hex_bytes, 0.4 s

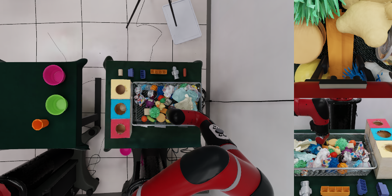R 182 1010 -100, -1 100 1, 33 -1 94, 45. Camera 1036, 2 100 1, 100 -2 0

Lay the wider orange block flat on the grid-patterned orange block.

8028008048098047FDFF5
